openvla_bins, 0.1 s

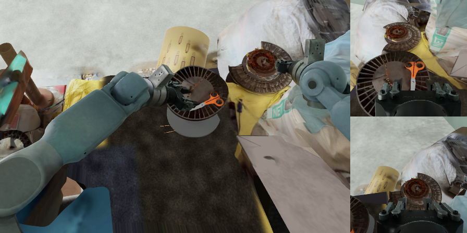R 337 -171 1016, 0 -31 95, 100 1 0, 35. L 60 -60 1050, 59 1 81, 52 76 -39, 50. Camera 1106, 0 -47 -88

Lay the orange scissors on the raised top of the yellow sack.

128 128 128 128 128 128 89 132 127 131 128 128 130 121
